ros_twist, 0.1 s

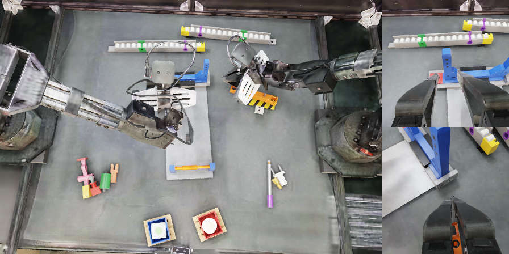R 164 -107 59, 31 67 -67, 91 -41 1, 0. L 130 64 118, 86 11 -49, 11 -99 -3, 25. Camera -209 -11 784, 29 0 -96, 3 -100 1

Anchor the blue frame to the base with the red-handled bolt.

right_twist: {linear: {x: 0.000, y: 0.000, z: 0.000}, angular: {x: 0.00, y: 0.00, z: 0.00}}
right_gripper: {position: 0.000}
left_twist: {linear: {x: 0.002, y: 0.000, z: -0.004}, angular: {x: 0.00, y: 0.00, z: 0.00}}
left_gripper: {position: 0.026}
